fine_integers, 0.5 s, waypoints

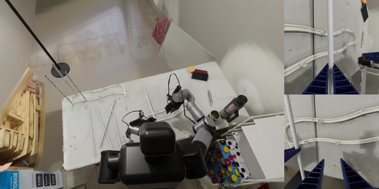R 420 -200 140, -1 25 -97, 25 -94 -24, 37. L 382 -79 95, 50 -62 -61, 15 -63 76, 11. Camera -90 33 1447, 47 -1 -88, -6 -100 -2
41985,-20022,14049,-28659,-3719,-352,3695,38249,-7907,9454,22290,4527,5223,1112

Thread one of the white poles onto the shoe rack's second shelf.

42001,-20089,14051,-28690,-3731,-378,3646,38050,-10833,9368,21841,4524,5276,0
